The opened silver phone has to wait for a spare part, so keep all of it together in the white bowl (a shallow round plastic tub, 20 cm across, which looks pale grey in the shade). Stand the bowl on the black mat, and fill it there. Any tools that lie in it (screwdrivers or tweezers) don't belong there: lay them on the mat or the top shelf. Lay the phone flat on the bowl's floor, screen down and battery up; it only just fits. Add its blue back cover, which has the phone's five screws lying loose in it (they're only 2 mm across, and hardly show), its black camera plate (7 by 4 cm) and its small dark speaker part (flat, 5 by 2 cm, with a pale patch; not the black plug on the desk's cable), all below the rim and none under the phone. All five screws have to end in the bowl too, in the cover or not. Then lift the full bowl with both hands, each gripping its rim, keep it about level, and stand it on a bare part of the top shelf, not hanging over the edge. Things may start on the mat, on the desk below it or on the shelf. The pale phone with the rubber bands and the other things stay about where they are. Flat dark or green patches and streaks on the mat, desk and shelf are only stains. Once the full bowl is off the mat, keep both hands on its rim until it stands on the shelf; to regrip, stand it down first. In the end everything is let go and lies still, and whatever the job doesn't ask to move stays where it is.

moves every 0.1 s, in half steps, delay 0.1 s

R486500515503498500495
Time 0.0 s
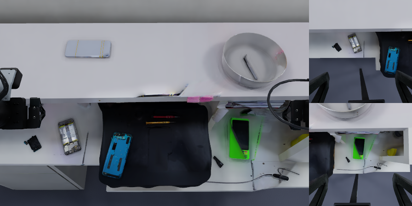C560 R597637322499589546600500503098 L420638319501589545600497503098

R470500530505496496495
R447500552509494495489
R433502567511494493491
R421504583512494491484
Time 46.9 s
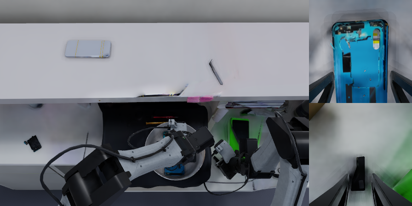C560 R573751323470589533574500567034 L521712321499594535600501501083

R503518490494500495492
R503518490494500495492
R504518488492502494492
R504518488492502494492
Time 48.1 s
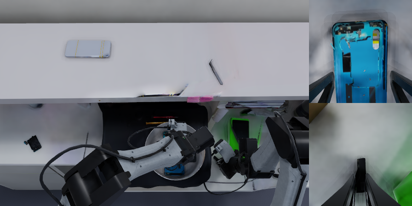C560 R572751323469589534574500567017 L521711322499594535600501501083

R507518488492500494500
R507518488492500494500
R506518489492502494500
R506516489494502495500
R506516489494502495500
R507518488492500494500
R507492491495500494500 L511458506504500495500
R506466495495502494500 L521416512507500491500
R507428498498502493500 L525388514510500487500
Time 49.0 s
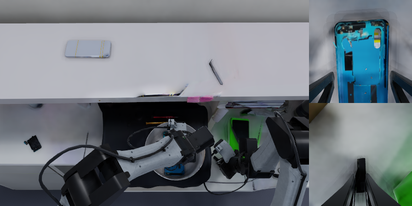C560 R573751322470590531574502567017 L520710321498594534600502501083

R501394511505500496500 L523380516508500486500
R498358526513500500500 L481402508506496492500
R496342522513498500500 L446426504502494497500
R492330524513498500500 L394466499500490500500
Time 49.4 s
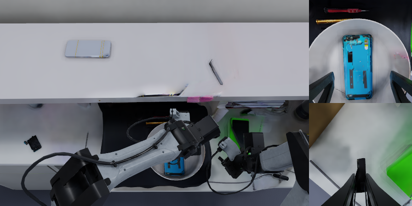C560 R574735318472593526575504566017 L521691322503593537600496501083

R487322536517498501500 L348502501496486505500
R468322551519498502500 L326536499494486508495
R450326552519498502500 L327548495493488509495
R410358554516500502500 L332552488493490509493
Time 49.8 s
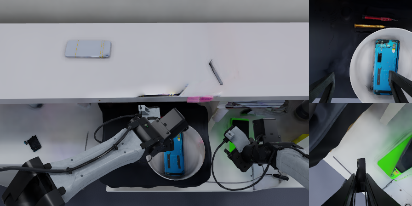C560 R571709319472593525573504568017 L497688322500592538599495511080

R380386556515500504500 L333554487491492508500
R356426545509504505500 L335558488492492507495
R347458534505506504500 L337562488489492507500
R351498519502508504500 L341564490489494507500
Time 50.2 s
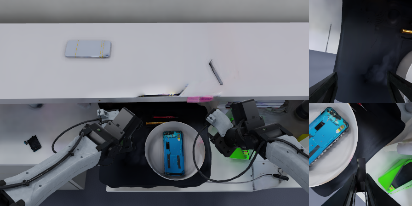C560 R550693326469590529568500573017 L468694322494593537597497523073

R356518520505510504500 L345566494491494505500
R393540521503510502500 L348570496489496504495
R423556524503510502500 L353574497488496503495
R459554527503510502500 L359582499489496501495
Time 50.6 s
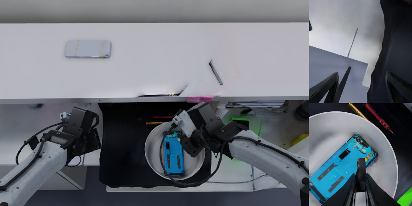C560 R527699327467590529567501574017 L440701323489592537594498535069

R473548522502508501500 L363592500487498500500
R485536513 L370608498483496499500
R489528507 L376614500481496498500
R493514502 L382616505482494497495
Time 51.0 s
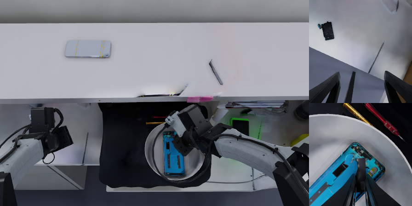C560 R523708330467589531570501572017 L414712328483592536589499546066

R494506501 L382612515486492495495
R496504499501500498514 L382600535494492495500
R496502499501500498514 L383594543497492498500
R497504498501500498509 L402586538497494498500
